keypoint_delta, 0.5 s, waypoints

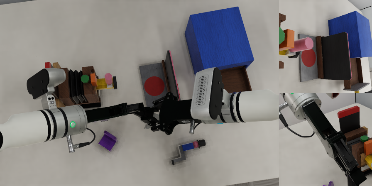R 21 762 153, -80 60 5, 18 17 97, 18. L -15 749 163, 75 60 27, 62 -78 2, 29. Camera 921, 0 97 26, 100 0 0

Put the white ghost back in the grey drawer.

R507494500509509522505505489 L472480491497503500503495501
